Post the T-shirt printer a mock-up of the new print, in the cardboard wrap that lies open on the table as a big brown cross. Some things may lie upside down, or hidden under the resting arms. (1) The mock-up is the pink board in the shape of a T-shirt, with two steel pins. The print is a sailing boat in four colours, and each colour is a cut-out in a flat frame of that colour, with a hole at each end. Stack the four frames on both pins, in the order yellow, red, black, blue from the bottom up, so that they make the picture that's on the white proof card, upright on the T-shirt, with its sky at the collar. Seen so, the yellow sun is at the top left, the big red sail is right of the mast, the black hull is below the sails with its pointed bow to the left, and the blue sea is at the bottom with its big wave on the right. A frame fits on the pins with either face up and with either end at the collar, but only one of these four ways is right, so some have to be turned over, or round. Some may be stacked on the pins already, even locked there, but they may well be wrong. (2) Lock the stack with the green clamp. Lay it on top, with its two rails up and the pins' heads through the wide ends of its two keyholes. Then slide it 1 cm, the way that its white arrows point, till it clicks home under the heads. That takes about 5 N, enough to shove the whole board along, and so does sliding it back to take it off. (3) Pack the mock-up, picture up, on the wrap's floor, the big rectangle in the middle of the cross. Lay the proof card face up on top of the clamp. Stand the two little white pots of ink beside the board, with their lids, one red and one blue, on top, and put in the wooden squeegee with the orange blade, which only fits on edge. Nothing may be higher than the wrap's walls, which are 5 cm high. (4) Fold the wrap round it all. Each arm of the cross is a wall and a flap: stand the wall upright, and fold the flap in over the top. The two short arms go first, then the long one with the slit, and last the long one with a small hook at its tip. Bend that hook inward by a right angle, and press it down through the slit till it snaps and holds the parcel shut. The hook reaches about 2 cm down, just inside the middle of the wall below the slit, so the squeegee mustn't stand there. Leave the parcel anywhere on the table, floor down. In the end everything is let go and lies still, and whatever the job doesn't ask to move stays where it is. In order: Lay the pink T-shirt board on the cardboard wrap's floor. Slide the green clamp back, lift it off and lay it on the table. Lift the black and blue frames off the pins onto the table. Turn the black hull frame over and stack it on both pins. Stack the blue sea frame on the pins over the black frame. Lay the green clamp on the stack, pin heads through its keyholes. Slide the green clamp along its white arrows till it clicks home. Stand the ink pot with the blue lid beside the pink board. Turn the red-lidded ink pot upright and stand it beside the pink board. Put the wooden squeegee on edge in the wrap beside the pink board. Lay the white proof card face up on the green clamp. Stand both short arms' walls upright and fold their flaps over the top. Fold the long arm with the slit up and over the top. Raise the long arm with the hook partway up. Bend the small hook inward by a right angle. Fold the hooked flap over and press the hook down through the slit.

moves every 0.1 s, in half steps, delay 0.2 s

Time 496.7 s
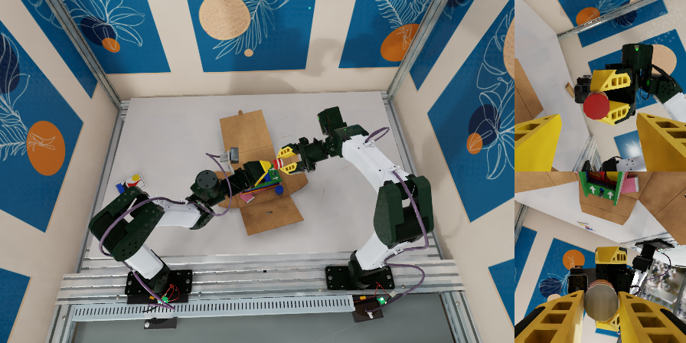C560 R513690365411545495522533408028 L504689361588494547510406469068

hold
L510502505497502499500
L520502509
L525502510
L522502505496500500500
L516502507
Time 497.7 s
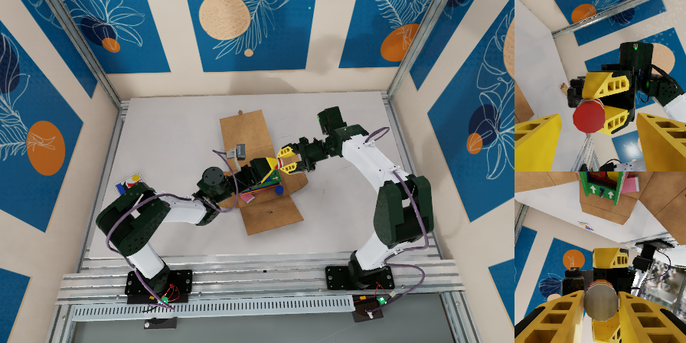C560 R513690365411545495522533408028 L509687363589492545508406468068

L505512509495498503500
L501510506495498503500
L499512506495498503500
L499512506495498503500
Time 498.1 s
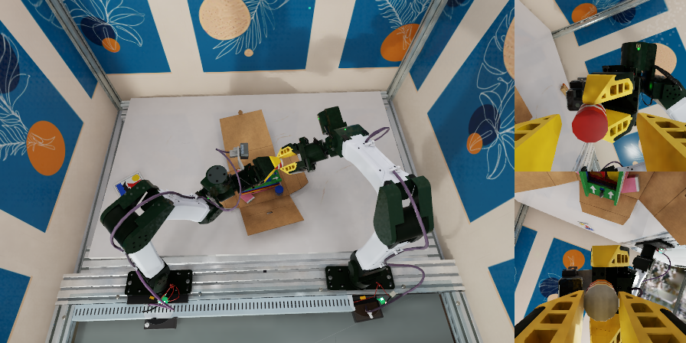C560 R513690365411545495522533408028 L511688364589492545508406468068

L499512506495498503500
L499510506495498503500
L498510504
L498506504
L498504504
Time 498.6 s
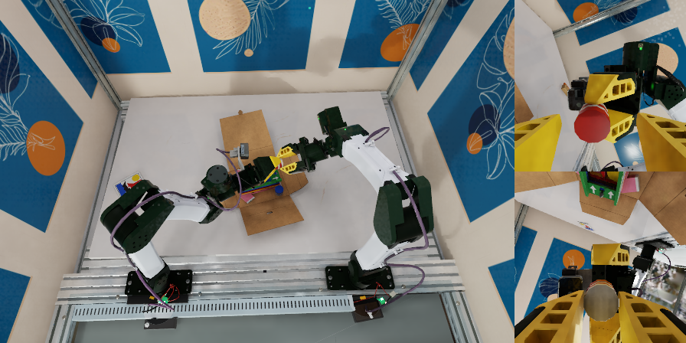C560 R513690365411545495522533408028 L511689364589494545509405470068

hold
hold
hold
L500500500500498500460
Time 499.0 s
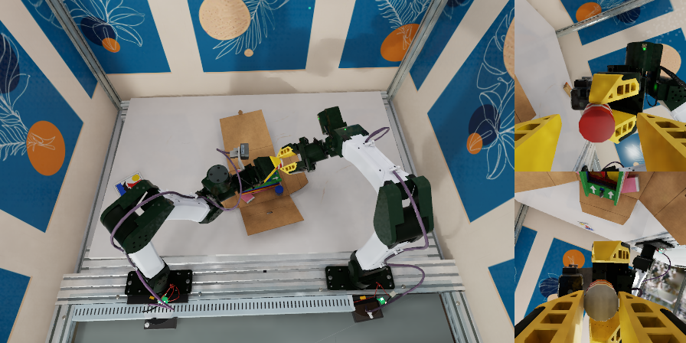C560 R513690365411545495522533408028 L511689365589495546509405471068

L500498500500500500460
L500500500500500500469
L499500498500500500488
L501498497502500499490
